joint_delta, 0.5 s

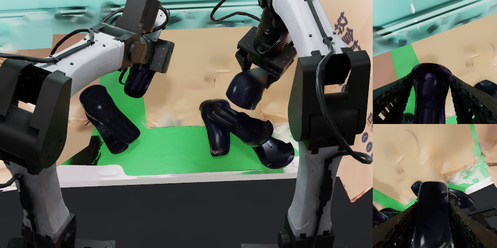R joints 9 113 104 -84 -5 43, 350 -157 135, -8 9 -99, -56 -82 -3, 53. L joints -22 102 71 -21 -5 -3, 436 72 102, 59 -14 -79, -29 -96 -5, 68. Camera -237 -23 931, 51 1 -86, 3 -100 0

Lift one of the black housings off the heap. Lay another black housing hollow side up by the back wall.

R495490501488498491480 L480661669508401365483
